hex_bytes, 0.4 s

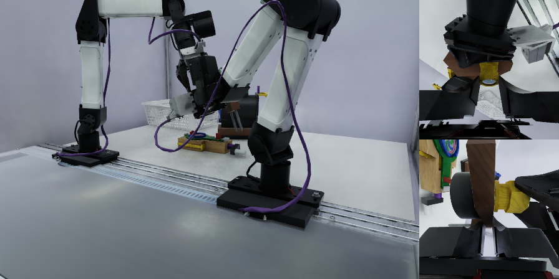R 32 95 934, 5 18 98, -30 -93 19, 14. L -37 70 940, 28 94 -19, -94 24 -23, 44. Camera 284, 0 23 97, 100 0 0

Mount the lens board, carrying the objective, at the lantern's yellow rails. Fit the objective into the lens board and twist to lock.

8008048007FA802806FFF7EC81980780C7F0B9AFFF
